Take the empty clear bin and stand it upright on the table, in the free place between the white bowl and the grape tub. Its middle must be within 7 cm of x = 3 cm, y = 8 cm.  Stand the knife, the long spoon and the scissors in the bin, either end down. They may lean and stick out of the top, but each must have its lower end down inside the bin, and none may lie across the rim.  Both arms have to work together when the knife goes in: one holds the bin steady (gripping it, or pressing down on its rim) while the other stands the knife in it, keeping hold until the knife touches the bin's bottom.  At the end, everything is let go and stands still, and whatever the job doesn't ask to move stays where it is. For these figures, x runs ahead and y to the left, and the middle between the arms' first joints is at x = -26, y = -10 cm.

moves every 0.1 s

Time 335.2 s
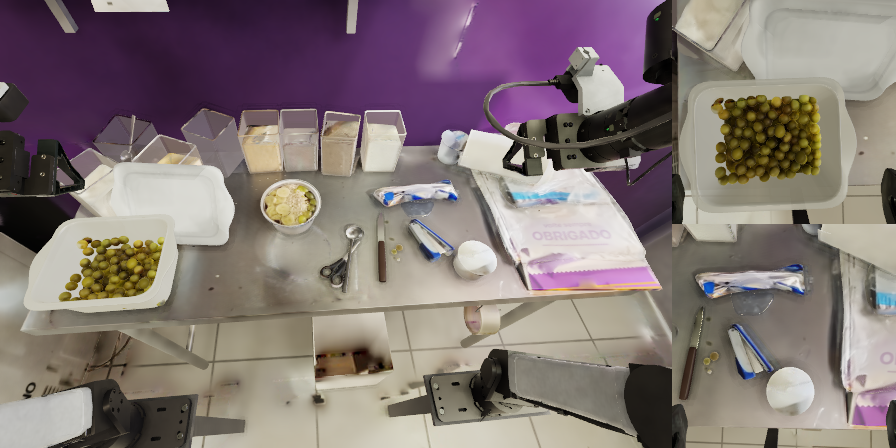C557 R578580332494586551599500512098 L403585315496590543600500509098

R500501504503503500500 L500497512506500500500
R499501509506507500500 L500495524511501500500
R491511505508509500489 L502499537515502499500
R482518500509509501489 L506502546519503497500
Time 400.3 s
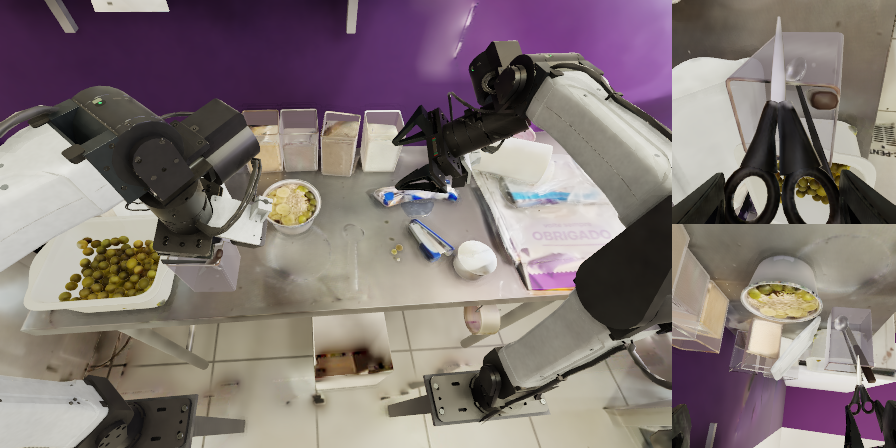C557 R532601347428568511497513401094 L450605311477593529496529404057

L464465504507513514490
L469468503507511511490
L474471504508509509490
L477473504508507507490
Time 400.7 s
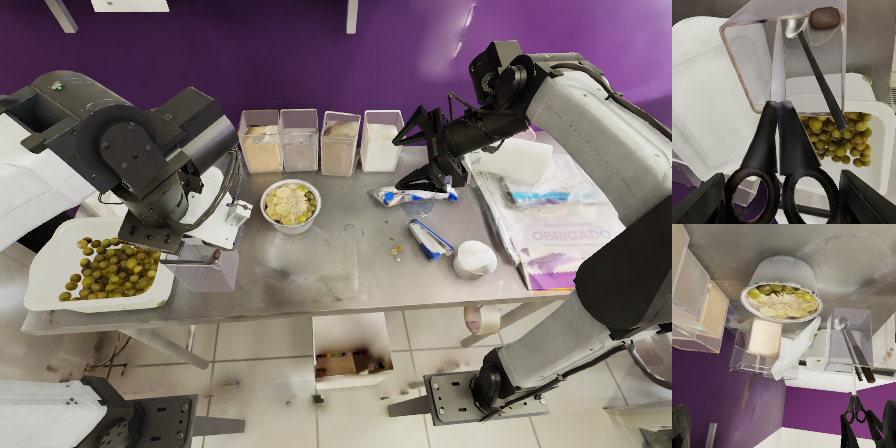C557 R532601347428568511497513401094 L442600311469590530483526405057

L479475504508506506490
L482476504508505504490
L485477504509504502490
L486477504509504502490
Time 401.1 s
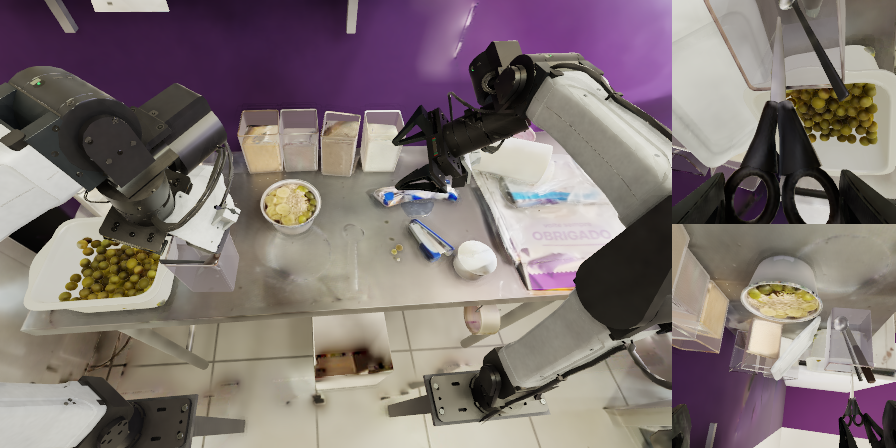C557 R532601347428568511497513401094 L438599311465588531478524406057

L487478504509503502490
L487479503509503502490
L489480503509502501490
L491481503509501499490
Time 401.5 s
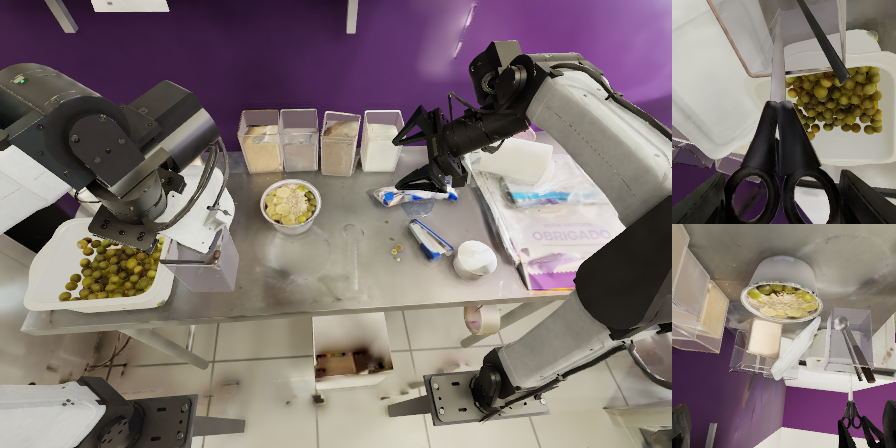C557 R532601347428568511497513401094 L435597311463587532474524406057

L493482503509501499490
L495483504509500498490
L495484504509500498490
L495484504509500498490
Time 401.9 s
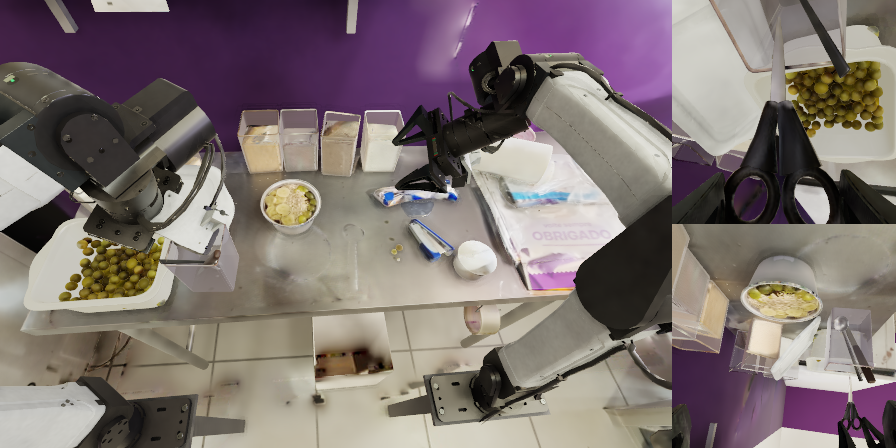C557 R532601347428568511497513401094 L435597311463587533474524407057

L496485504508500498490
L498489504506500499490
L501495504503500499490
L502499504
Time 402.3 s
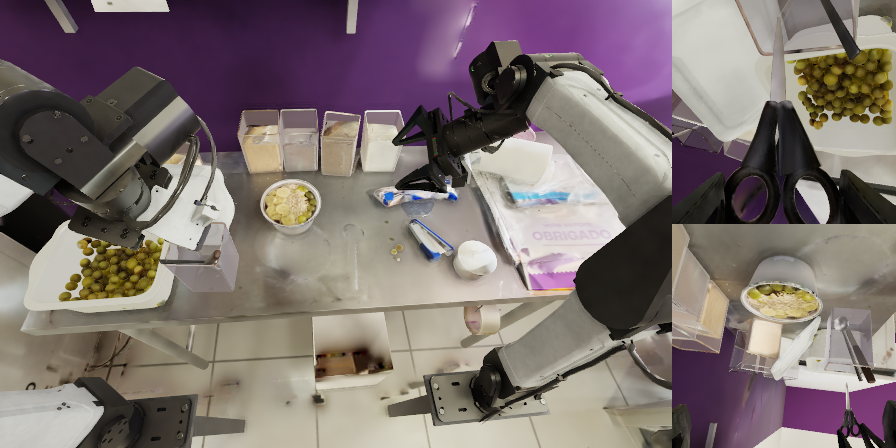C557 R532601347428568511497513401094 L433593311464585538474530408057

L502500502
L501501501
L501501501
hold
L501502500
L501502500
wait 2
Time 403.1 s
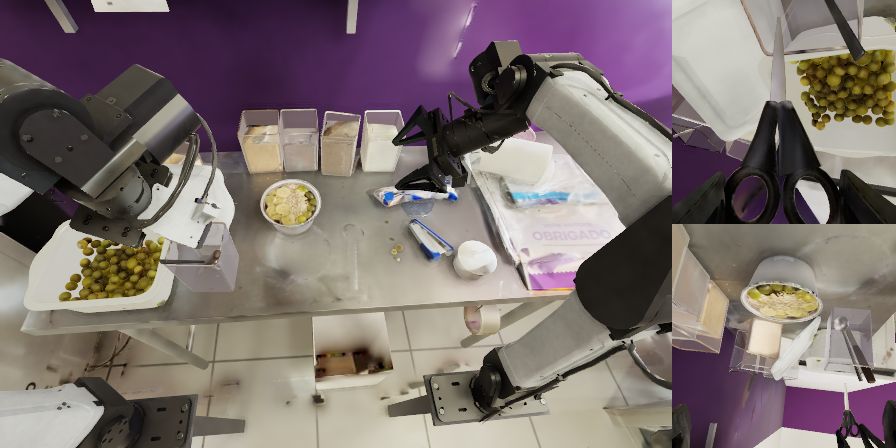C557 R532601347428568511497513401094 L433593312464585539474531408057

hold
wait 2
L503505503501501501490
L507510507
L511523510499503503490
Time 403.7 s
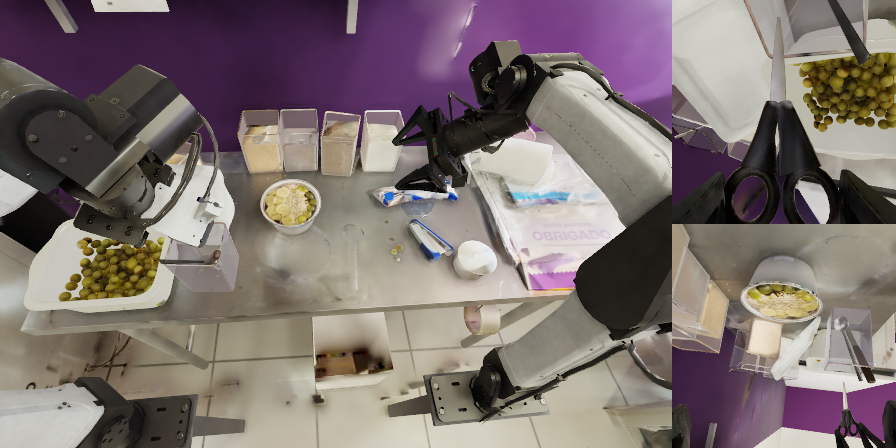C557 R532601347428568511497513401094 L434594313464585539474531409057

L513536510496504506490
L515544510494506508490
L516544511494506508490
L515541510495506508490
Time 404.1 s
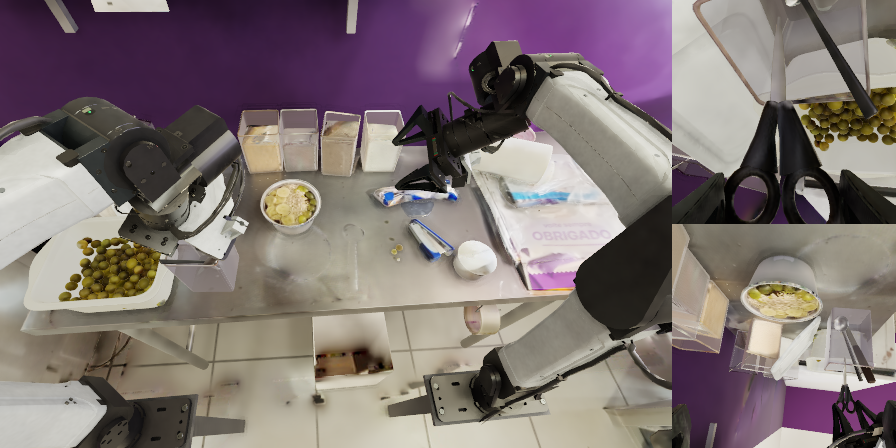C557 R532601347428568511497513401094 L438605315460585534469523408057

L513537509495505508490
L511532506496505507490
L508527505497504506490
L506523502497504506490
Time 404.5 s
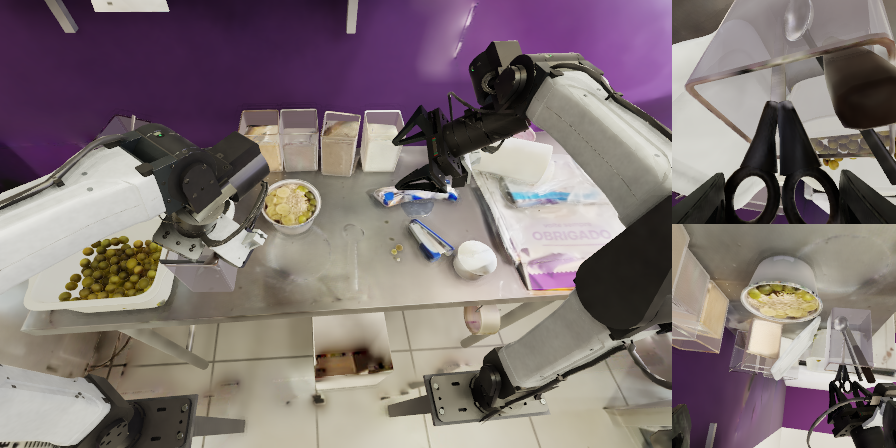C557 R532601347428568511497513401094 L442616318457585532464516408057

L504519501497503506490
L503517500497503506490
L501515499497502505490
L500513498497502505490
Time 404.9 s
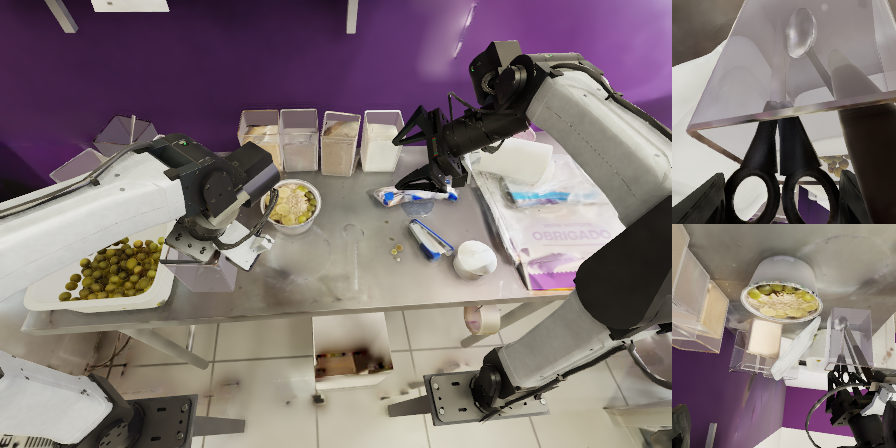C557 R532601347428568511497513401094 L444621320455584531462513409057

L500513497497502505490
L500513496497503505490
L500514496497503505490
L499510496497502505490
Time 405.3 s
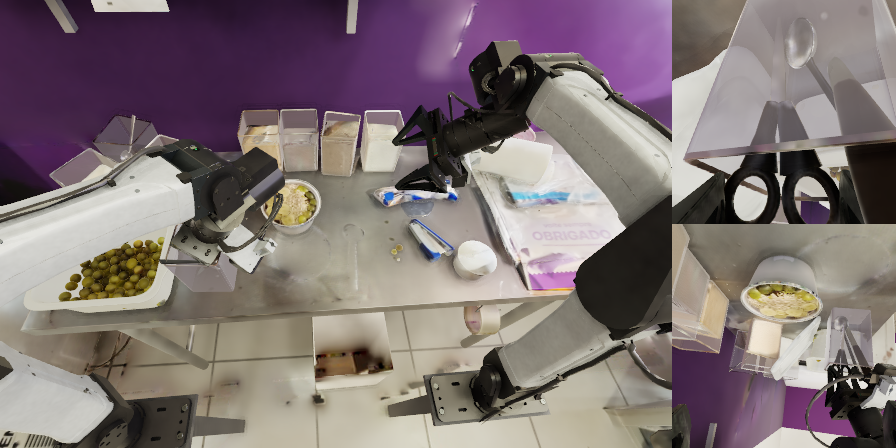C557 R532601347428568511497513401094 L445623320454584530460511409057

L499508496498502504490
L498505496498502504490
L498504496498502503490
L498504496498501503490
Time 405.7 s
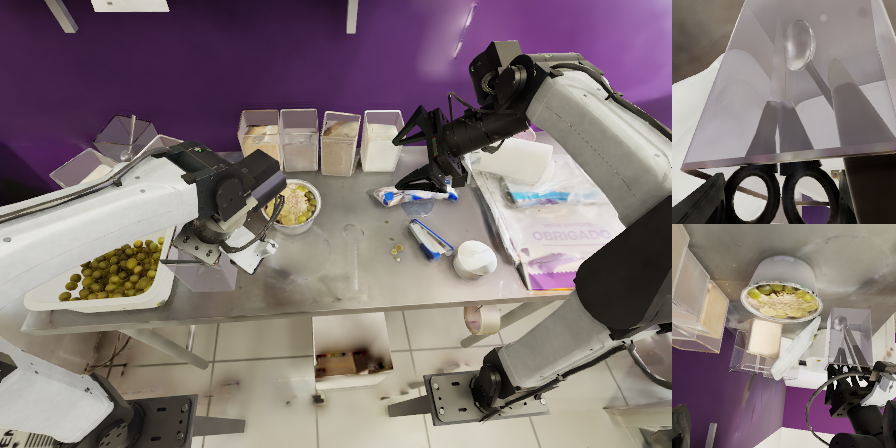C557 R532601347428568511497513401094 L445624320454584530460510409057

L498504496498501503490
L498504496498501503490
L498503496
L498502497
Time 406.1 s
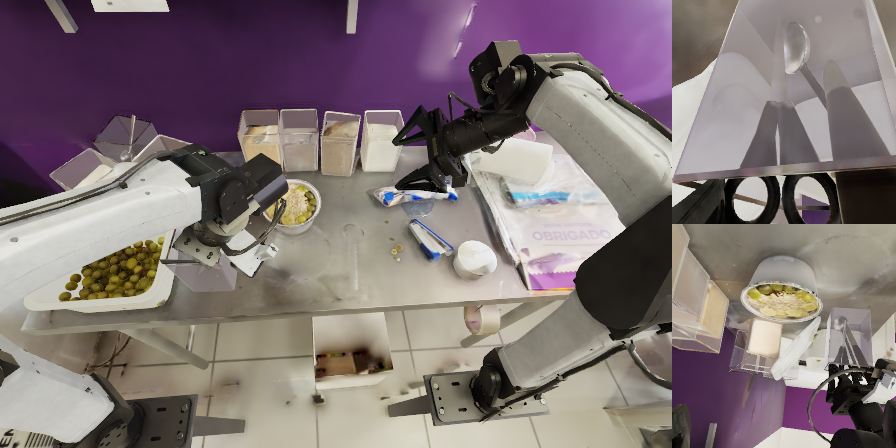C557 R532601347428568511497513401094 L445625319453583529459509409057

L498500498
L498500499
hold
hold
L499500499500500500514
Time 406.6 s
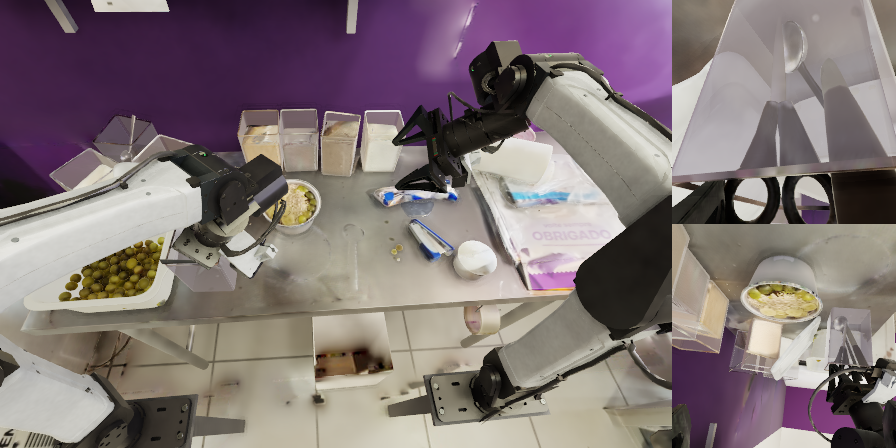C557 R532601347428568511497513401094 L444625319452583529459508409057

L499500499500500500510
L500500499500500500509
hold
L502501500
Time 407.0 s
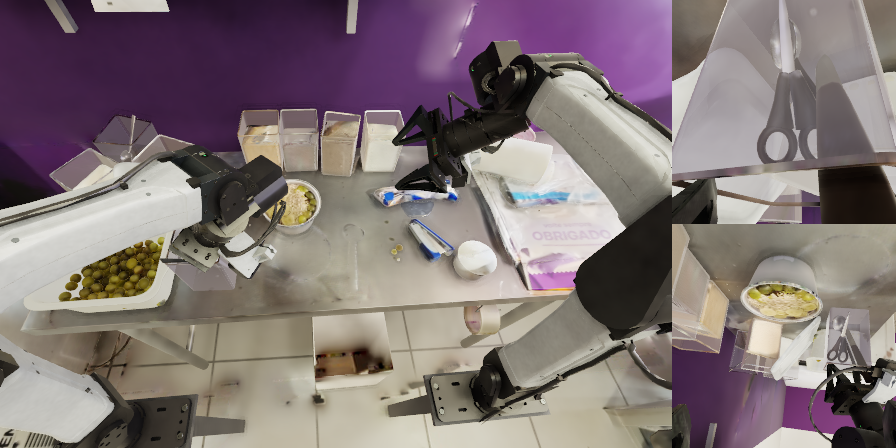C557 R532601347428568511497513401094 L444625319451582529458507410066

L502501500
L500496497498499500500
L498491494497499501500
L497481492496499502500
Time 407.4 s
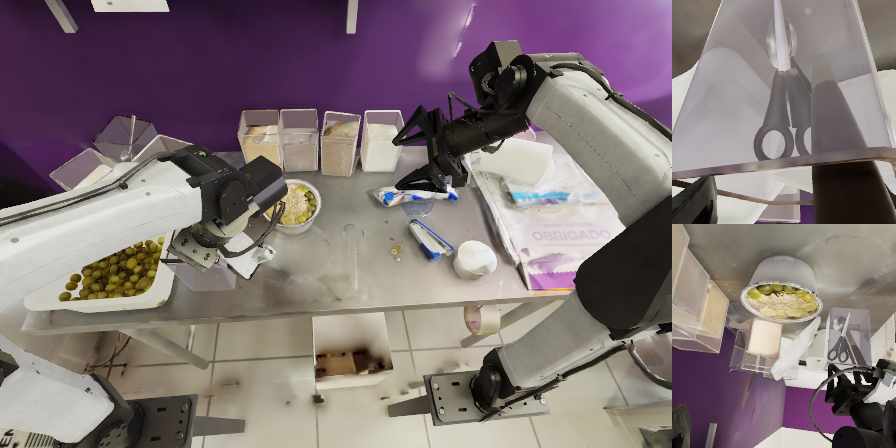C557 R532601347428568511497513401094 L443624318450582528458505409066

L497471492496499502500
L500458499499502500505
L500450504500504499505
L486456502500504499513
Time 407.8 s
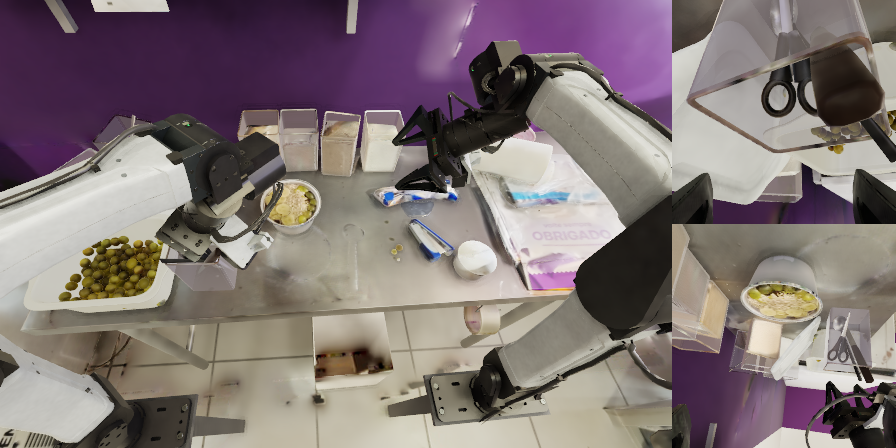C557 R532601347428568511497513401094 L444613319452583529456506410073

L470465497500503500510
L461475492499502500505
L457477490500502500510
L458480489500502500510
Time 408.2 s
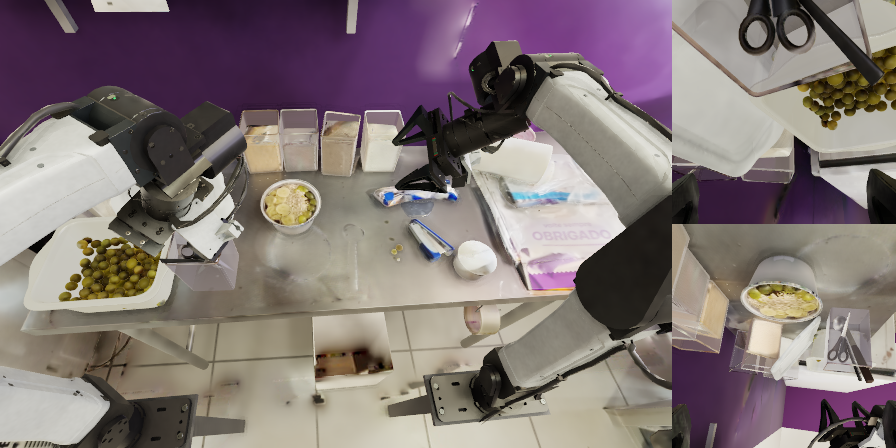C557 R532601347428568511497513401094 L433605318452583529457506410087

L458483490500502500505
L471487494
L475488496501503499507
L479490497501503499507
